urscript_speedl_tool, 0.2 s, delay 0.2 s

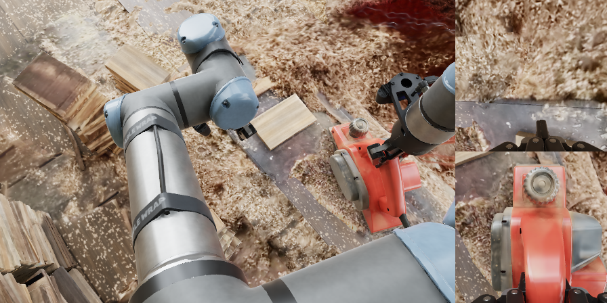R 323 676 248, 0 100 -1, 96 0 26, 33. L 33 745 335, 26 95 -16, -52 27 81, 0. Camera 811, 0 93 37, 100 0 0

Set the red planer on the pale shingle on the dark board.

speedl(in_tool([-0.001, 0.000, -0.005, 0.00, 0.00, 0.00]), a=5) # right
rq_move(255) # right
speedl(in_tool([0.000, 0.000, 0.000, 0.00, 0.00, 0.00]), a=5) # left
rq_move(255) # left
